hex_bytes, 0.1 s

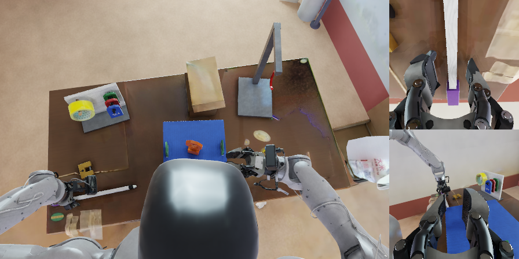R 116 906 248, -96 -24 12, 10 9 99, 24. L -449 1208 169, 9 100 2, 21 0 -98, 41. Camera 1224, 1 93 35, 100 -1 0

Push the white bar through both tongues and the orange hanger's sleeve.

800800800800800800CB68007FC806800800800FFF
